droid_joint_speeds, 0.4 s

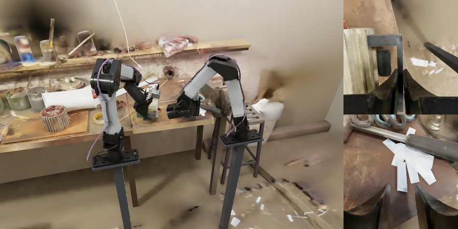R joints 66 108 54 -53 71 106, 241 -135 55, 83 -46 -31, -48 -88 2, 34. L joints -25 91 59 -53 34 79, 223 133 74, -17 -54 -83, -96 28 2, 7. Camera -859 257 817, 80 -19 -57, -24 -97 0

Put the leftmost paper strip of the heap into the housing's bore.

[-0.02, 0.01, -0.18, 0.41, 0.01, -0.23, 0.61, 0.00, 0.00, 0.00, 0.00, 0.00, 0.00, 1.00]
